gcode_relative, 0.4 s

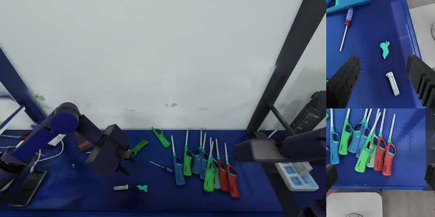R 543 -259 275, 44 -1 -90, 0 -100 0, 82. L 574 129 156, -11 -48 -87, -98 22 0, 41. Base. Camera 295 -1 693, 74 1 -67, 0 -100 -1

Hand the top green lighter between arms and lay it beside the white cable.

T1 G91 G1 X0.1 Y0.8 Z-0.8 A-0.1 B0.2 C0.1 S81.6
T2 G91 G1 X-0.5 Y0.8 Z2.1 A-0.6 B-0.1 C0.0 S41.9
M100 (base) 0.0 0.0 0.1
